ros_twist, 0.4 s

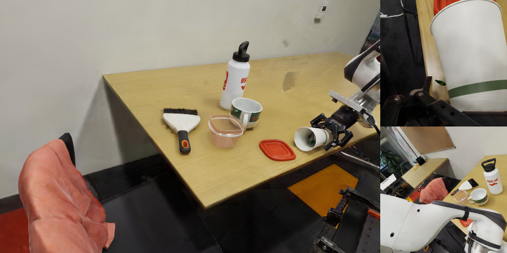R 356 -402 18, 31 63 -71, 88 -47 -4, 87. Camera 261 540 534, 49 -68 -54, -75 -64 12

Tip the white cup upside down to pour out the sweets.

twist: {linear: {x: 0.002, y: 0.001, z: 0.000}, angular: {x: 0.00, y: 0.00, z: 0.00}}
gripper: {position: 0.047}
